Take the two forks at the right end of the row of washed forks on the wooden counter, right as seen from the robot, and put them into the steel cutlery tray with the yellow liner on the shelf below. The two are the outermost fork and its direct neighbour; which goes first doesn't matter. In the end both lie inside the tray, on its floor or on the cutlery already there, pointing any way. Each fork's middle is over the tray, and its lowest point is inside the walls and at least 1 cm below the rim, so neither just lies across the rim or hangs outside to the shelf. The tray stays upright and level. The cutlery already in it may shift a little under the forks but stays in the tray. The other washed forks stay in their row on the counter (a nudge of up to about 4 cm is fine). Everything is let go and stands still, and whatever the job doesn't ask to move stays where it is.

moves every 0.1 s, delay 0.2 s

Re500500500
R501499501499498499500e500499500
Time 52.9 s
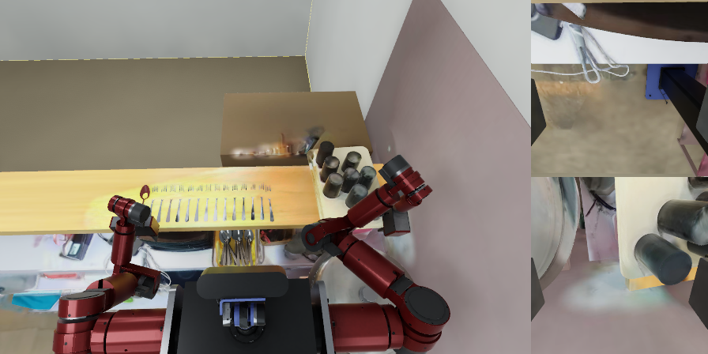C557 R601731356502597525499475597078e557713336 L383786358500600499600500502078e382763312

R503498503498495497500e501498501
R505498504497494496500e501497501
R506498505495492496500e502496501
R506497506494489495500e502495502
R507496508494487494500e502494502
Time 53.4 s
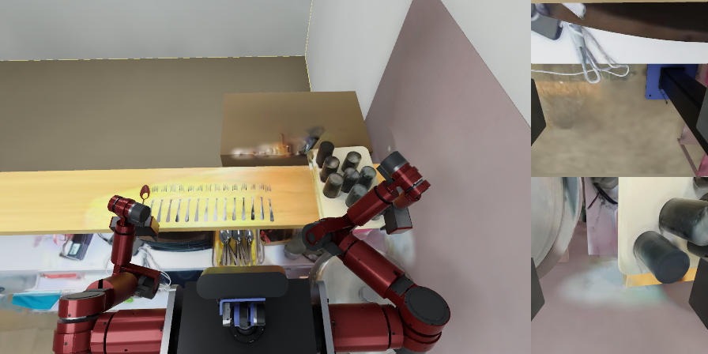C557 R603730357505598520488481597078e557712336 L383786358500600499600500502078e382763312

R508496510493486494500e503493502
R509496511492484494500e503492502
R509496513491481493500e503492502
R508496514491480493500e503491502
R508497516490478494500e504490502
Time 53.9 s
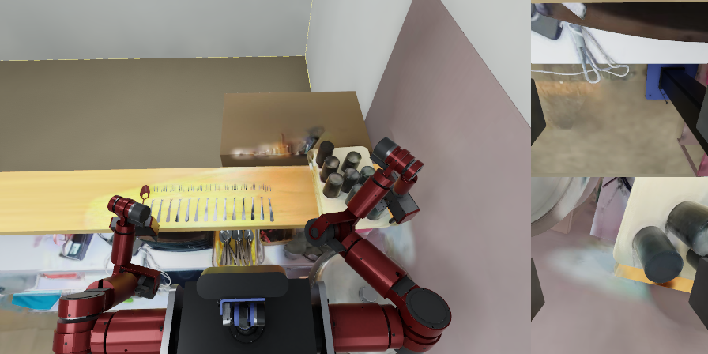C557 R607728363514599509458498591078e559708337 L383786358500600499600500502078e382763312

R507498518489476494500e504489502
R506498519488474495500e504489502
R504500521487472495500e505488502
R502501523488470496500e504488501
R499502523488469497500e504487501
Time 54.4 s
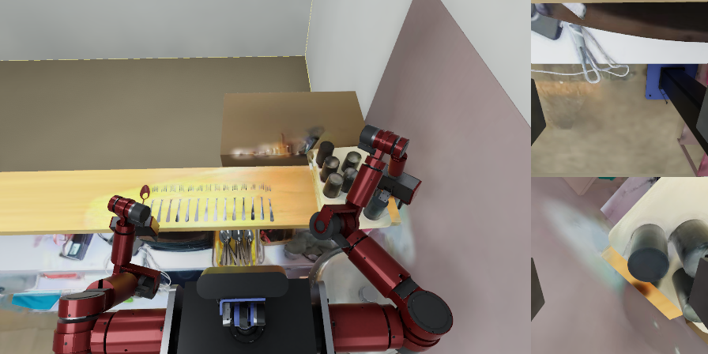C557 R610727374525597497421522557078e561702338 L383786358500600499600500502078e382763312

R496504524487468497500e504487501
R493506526487466498500e504486500
R489506526487465499500e505486500
R485507525487464499500e505486500
R481509525488463500500e504486499
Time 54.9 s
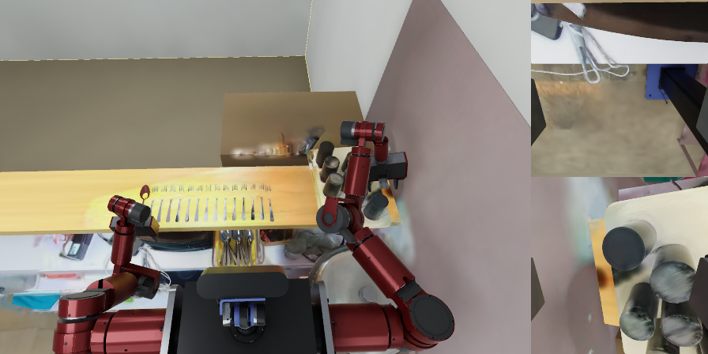C557 R607730388534594492406533491078e563695338 L383786358500600499600500502078e382763312

R475509525488462501500e504485499
R471509523488461501500e505484499
R468509520489461501500e504485498
R463509518490461502500e503485497
R459508515490460502500e503485497
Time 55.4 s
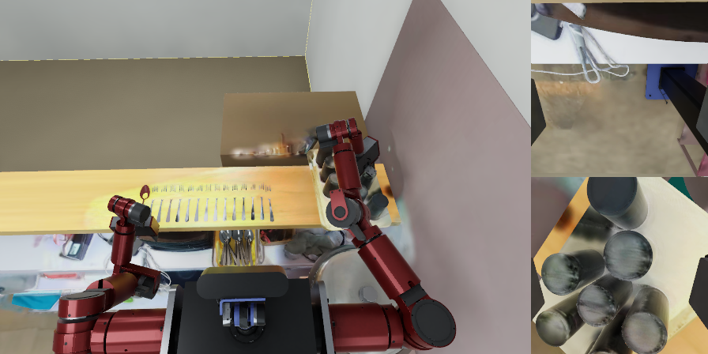C557 R592736401537593498441522422078e565688338 L383786358500600499600500502078e382763312

R457507511491460501500e503485496
R455505507493461501500e502485496
R450504503493461502500e503486496
R449502499494462502500e503487496
R450500496495462501500e504487496
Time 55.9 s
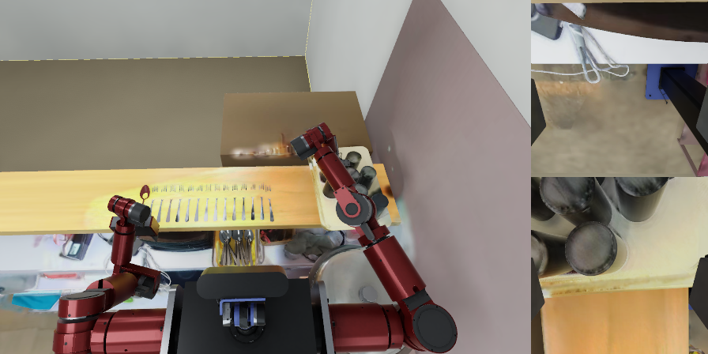C557 R566740406531595510514506401078e567680336 L383786358500600499600500502078e382763312

R449500492496463502500e505487496
R451498488497465501500e505487496
R454496485498467500500e503489496
R455496483498468501500e502490496
R458495481499469501500e502490496
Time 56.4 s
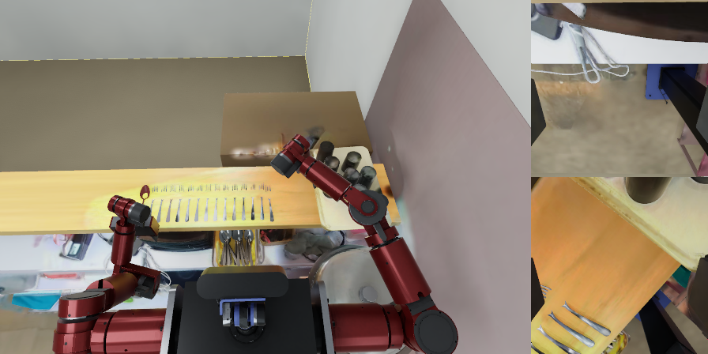C557 R538740400518596521575500434078e569673334 L383786358500600499600500502078e382763312

R462494479500472500500e502490496
R466494479500474500500e501492496
R469495480500477500500e501493496
R474495481500480500500e500494497
R478495482500482500500e501494497
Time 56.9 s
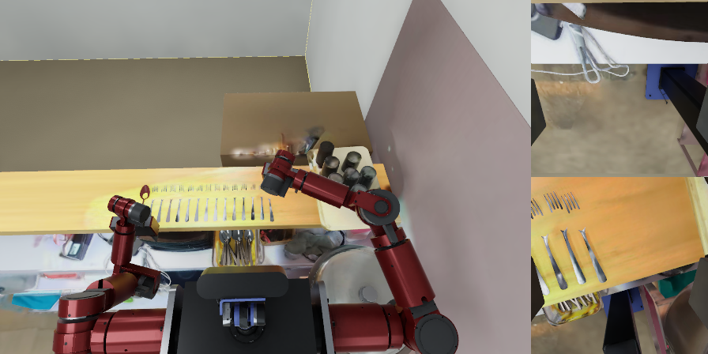C557 R518738388505596526598500481078e570668332 L383786358500600499600500502078e382763312

R483496484501485500500e502495497
R487497488501488500500e501496498
R491497492501492499500e500498498
R495499495500496500500e499499499
R498500498e500499500
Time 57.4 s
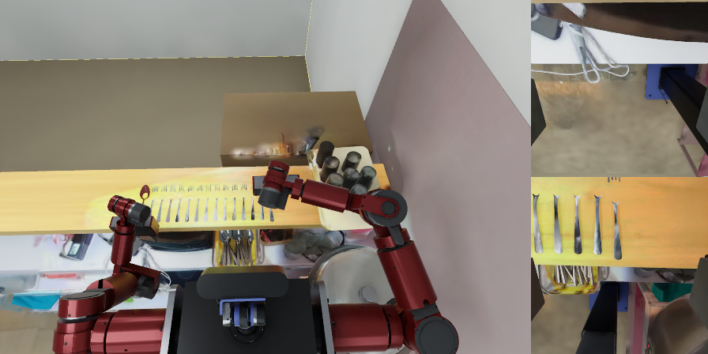C557 R510736380498596528600500507078e571666331 L383786358500600499600500502078e382763312

hold
hold
hold
hold
R500518505502500500460
R500536511504500500460
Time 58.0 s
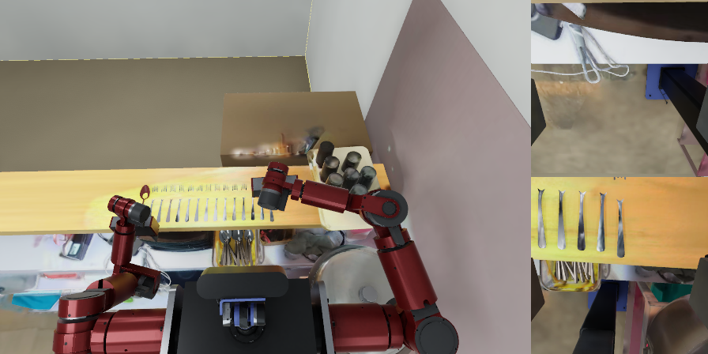C557 R509736380497596527600500509078e571667331 L383786358500600499600500502078e382763312

R501541511504500499460
R501540510503500499478
R501539509503499500493
R501537509503499500500
R501535509503500500500
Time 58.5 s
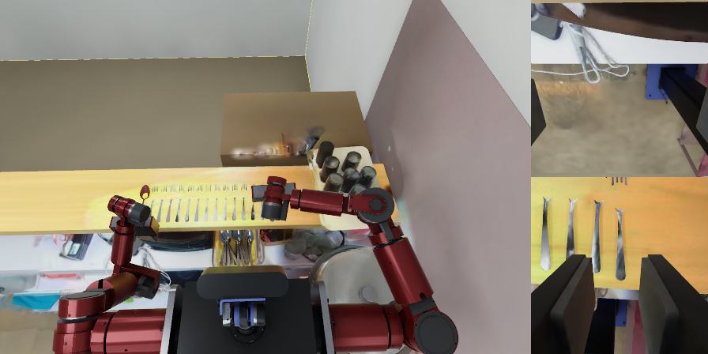C557 R508755386496593535600500510022e571675335 L383786358500600499600500502078e382763312

R500534508503500500500
R500533507
R500532507502500500500
R500530507503500500500
R501529507502500499500
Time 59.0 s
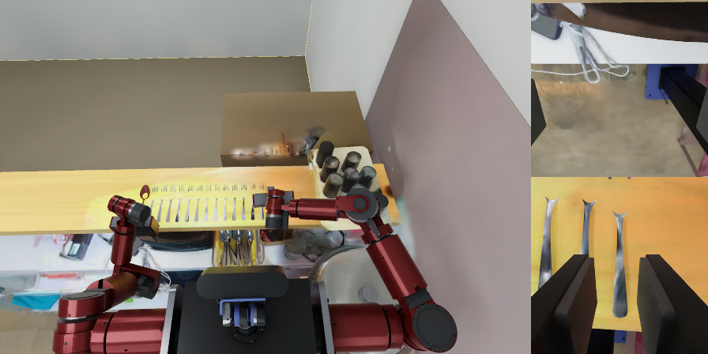C557 R508773392496591541600500510021e569684338 L383786358500600499600500502078e382763312

R500517503
R500505499
hold
hold
hold
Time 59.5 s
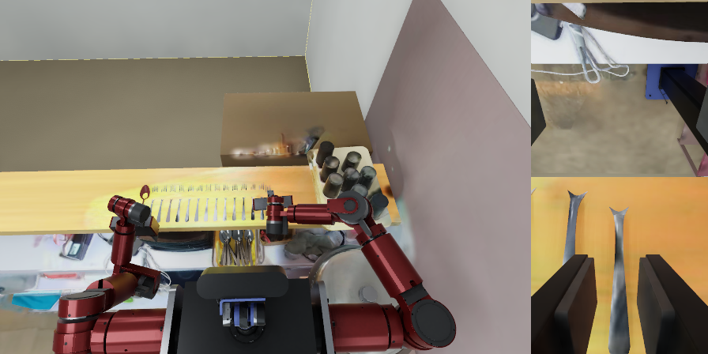C557 R508780393496591542599499510021e568690339 L383786358500600499600500502078e382763312

R500508500500500501493
R501516500500500501493
R502516499
R500513499
R500510499
R500508499
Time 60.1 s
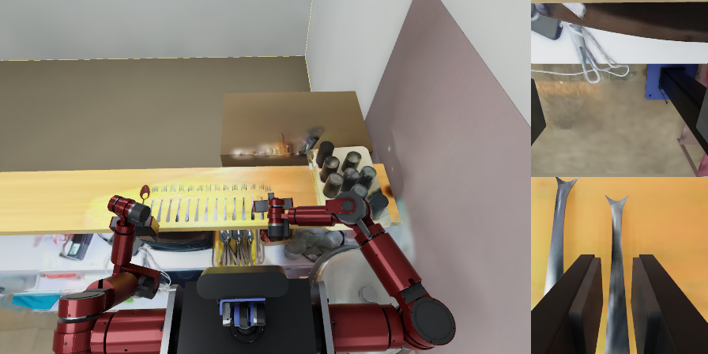C557 R509786394496590542599500510015e568693340 L383786358500600499600500502078e382763312

R500504500
hold
hold
hold
hold
R500501500
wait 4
R500500500500500500492
R500500500500500500492
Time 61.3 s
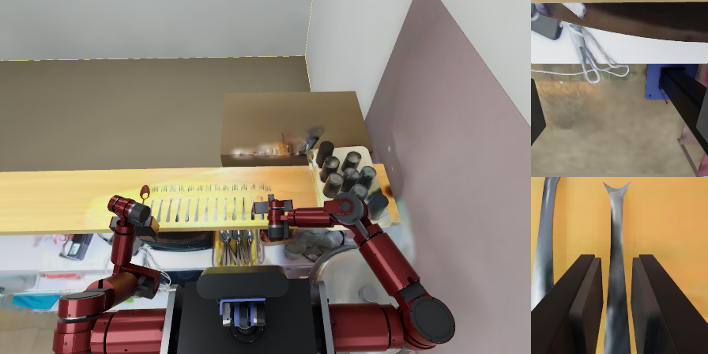C557 R509788394496591542600500510015e568695340 L383786358500600499600500502078e382763312

hold
hold
hold
R500494500500500500504
R500488500
R500479494
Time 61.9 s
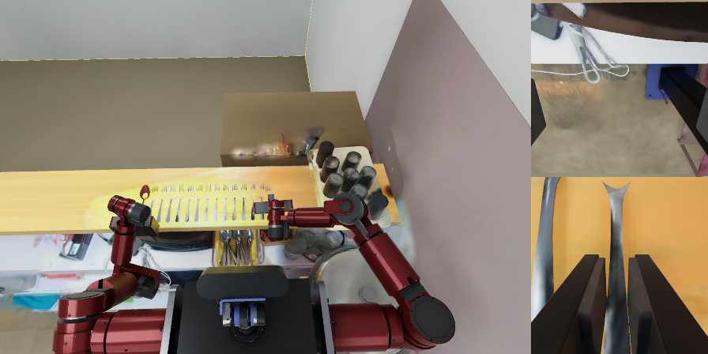C557 R509787393496591542599500510011e568694340 L383786358500600499600500502078e382763312

R501472487
R501481493
R501494500
hold
hold
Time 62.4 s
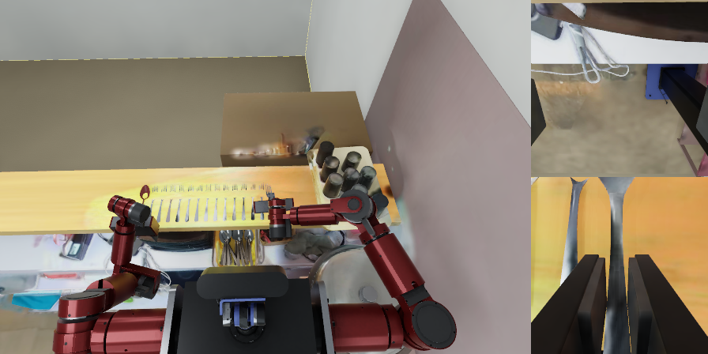C557 R509779390496591542599500510011e570687339 L383786358500600499600500502078e382763312

hold
R497498485500494501500
R493497469500487502500
R494496466500485501500
R494495465499485501500
R493495462499485501500
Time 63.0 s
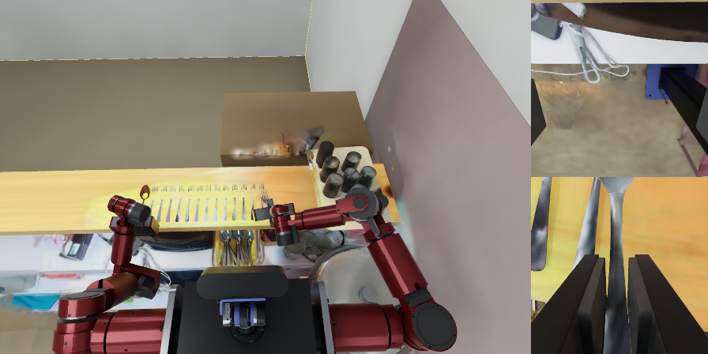C557 R506778379487591540596502526011e574683339 L383786358500600499600500502078e382763312

R492496461500484501500
R491498460500484502500
R491499459499483502500
R490510461499484502500
R487519462500485503500
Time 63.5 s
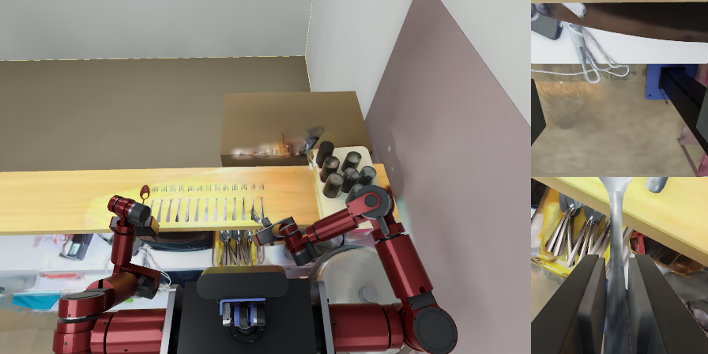C557 R502777356472590532583506555011e577680339 L383786358500600499600500502078e382763312

R487534471499489502500
R488544482499494502500
R488549489499498503500
R489551495
R487551500498501502500
